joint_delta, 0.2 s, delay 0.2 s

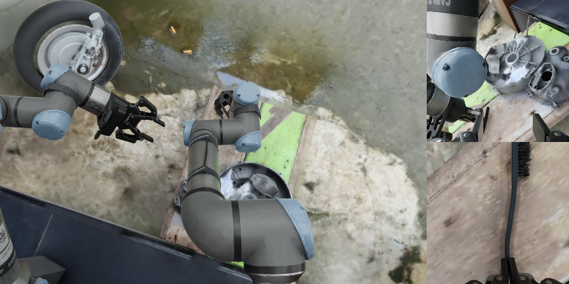R joints -59 -176 -49 -52 94 -33, 713 -4 158, -15 0 -99, 88 -45 -13, 5. L joints -65 -136 -118 -40 39 153, 545 178 416, 10 -81 -58, -86 21 -46, 57. Camera 373 -106 1445, 21 12 -97, 48 -88 0

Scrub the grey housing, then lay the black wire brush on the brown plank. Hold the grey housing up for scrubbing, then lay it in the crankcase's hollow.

R500502501495501500514 L500500500500500500499
